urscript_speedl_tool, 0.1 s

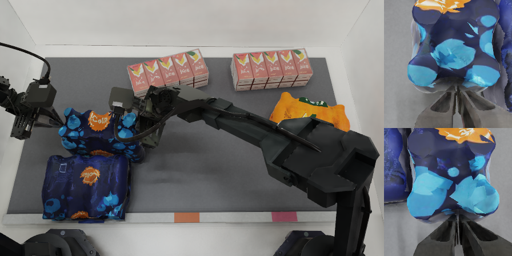R -125 700 324, -50 86 6, 9 -1 100, 0. L -340 699 332, 50 87 -5, -8 -1 -100, 0. Camera 852, 1 91 42, 100 -1 0

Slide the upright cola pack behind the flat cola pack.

speedl(in_tool([-0.004, 0.037, 0.006, -0.01, -0.06, -0.01]), a=5) # right
rq_move(255) # right
speedl(in_tool([-0.037, 0.083, -0.015, 0.08, 0.02, -0.14]), a=5) # left
rq_move(255) # left
